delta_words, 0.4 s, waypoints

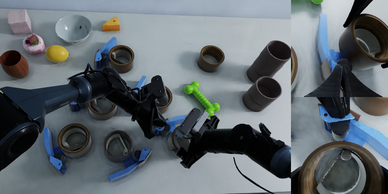R 170 650 207, -38 88 29, 60 -1 80, 87. L 101 636 254, 71 69 -14, 10 -30 -95, 2. Camera 704, 8 88 46, 100 -9 0

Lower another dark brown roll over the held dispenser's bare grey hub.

R left 2 down 17 tipnear 2 ccw 1 tipright 1 close 10 L left 2 down 9 near 3 tipnear 1 tipleft 2 close 1
